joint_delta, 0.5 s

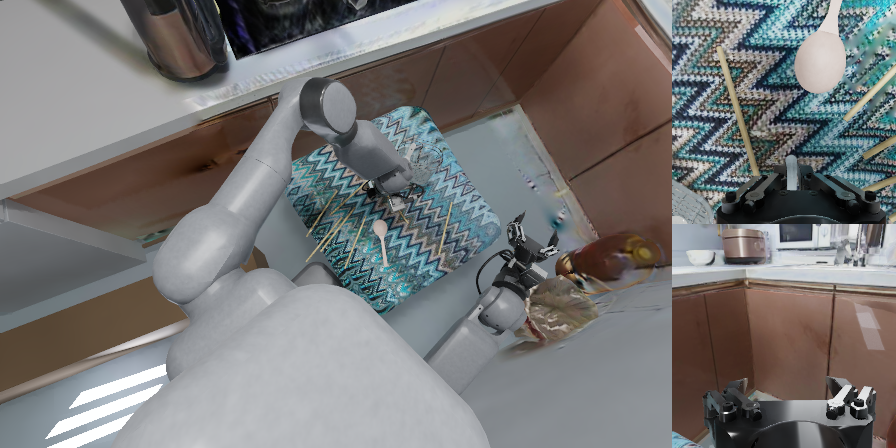R joints -56 82 29 97 5 -27 -7, 657 -198 274, 95 14 -27, 15 -99 0, 88. L joints -25 -73 116 -73 -33 19 33, 488 199 12, 6 13 -99, -90 43 0, 11. Camera 100 9 1148, 19 19 -96, 71 -71 0

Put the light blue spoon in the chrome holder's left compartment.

L426562472446444506543489
